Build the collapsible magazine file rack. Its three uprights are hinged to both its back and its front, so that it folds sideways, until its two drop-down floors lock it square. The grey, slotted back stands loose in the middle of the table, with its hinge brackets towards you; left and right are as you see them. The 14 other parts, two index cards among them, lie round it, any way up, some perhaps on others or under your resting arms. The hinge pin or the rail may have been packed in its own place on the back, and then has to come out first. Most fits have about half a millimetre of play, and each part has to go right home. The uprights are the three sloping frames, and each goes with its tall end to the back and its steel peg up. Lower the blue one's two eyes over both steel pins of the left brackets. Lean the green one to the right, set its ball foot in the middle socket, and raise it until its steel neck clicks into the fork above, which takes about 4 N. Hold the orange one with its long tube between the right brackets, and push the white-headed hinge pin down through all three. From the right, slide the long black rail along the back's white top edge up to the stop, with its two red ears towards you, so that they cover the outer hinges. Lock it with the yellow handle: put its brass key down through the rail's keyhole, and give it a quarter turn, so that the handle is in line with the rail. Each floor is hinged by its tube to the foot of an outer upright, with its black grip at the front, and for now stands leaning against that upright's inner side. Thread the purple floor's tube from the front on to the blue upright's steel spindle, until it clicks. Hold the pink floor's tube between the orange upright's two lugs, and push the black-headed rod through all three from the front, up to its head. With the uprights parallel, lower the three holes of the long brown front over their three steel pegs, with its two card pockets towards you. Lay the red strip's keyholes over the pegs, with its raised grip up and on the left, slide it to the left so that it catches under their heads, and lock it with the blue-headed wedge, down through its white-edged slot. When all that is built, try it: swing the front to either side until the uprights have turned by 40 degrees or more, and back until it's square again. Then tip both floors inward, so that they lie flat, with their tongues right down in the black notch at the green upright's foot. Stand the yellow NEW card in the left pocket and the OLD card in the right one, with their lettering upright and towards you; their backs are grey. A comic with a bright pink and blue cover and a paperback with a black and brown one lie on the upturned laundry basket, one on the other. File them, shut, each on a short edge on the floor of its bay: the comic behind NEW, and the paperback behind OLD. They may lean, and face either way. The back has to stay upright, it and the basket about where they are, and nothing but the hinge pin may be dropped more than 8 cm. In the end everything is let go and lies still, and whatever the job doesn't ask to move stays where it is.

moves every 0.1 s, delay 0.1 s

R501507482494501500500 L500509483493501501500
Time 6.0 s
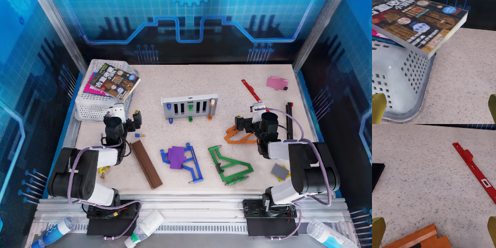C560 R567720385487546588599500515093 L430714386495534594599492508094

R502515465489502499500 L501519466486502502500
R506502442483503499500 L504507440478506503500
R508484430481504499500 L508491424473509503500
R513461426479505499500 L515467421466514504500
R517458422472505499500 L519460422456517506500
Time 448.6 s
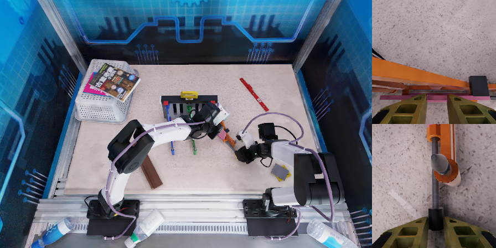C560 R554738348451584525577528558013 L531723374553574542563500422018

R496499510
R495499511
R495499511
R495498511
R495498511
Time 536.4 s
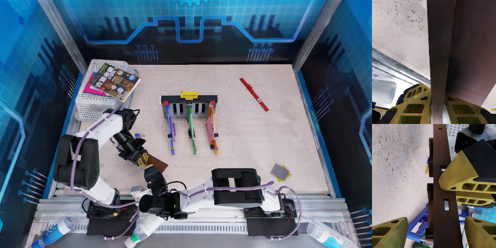C560 R462721323461528588482404522051 L454722332540584464557508582008

R498489499
R498489499
R498489499
R498489499
R498489499
R498489499
R499490499
R499490500
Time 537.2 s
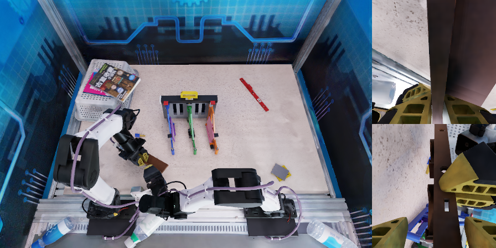C560 R461721323460528587480404522051 L454722333540584464557508582008

R499490499
R499490500
R499490500
R499490500
R499490500
R499490500
R500491500
R500494500
R500498500
hold
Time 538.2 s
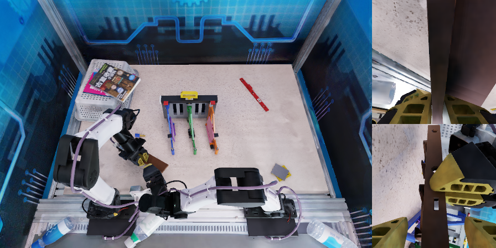C560 R461719323460528587482404522051 L454722333540584464557508582008

hold
hold
R500501500500500500460
R500501500500500500460
R500501500500500500477
R500500500500500501487
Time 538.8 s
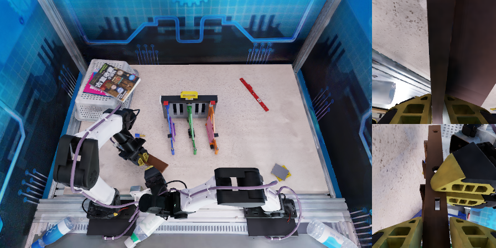C560 R461719323460528587482404522023 L454722333540584464557507582008

R500500500500500501487
R500500500500500501487
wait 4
L500500500500500500518
L500500500500500500518
L500500500500500500515
hold
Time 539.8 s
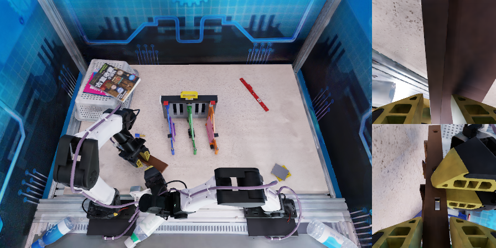C560 R461719323459528587482404523023 L454722333540584465557507582025

hold
hold
hold
hold
L493489501498501501500
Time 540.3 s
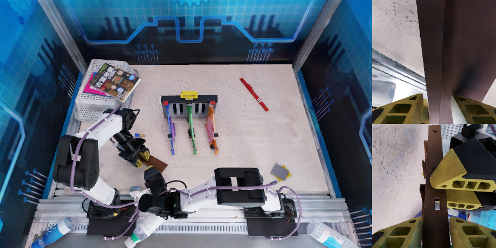C560 R461719323459528587482404523023 L454722333540584465557507582025

L487478502497503501500
L483467508500505501500
L481462512503508501500
L489467512513520500500
L497473513522530499500
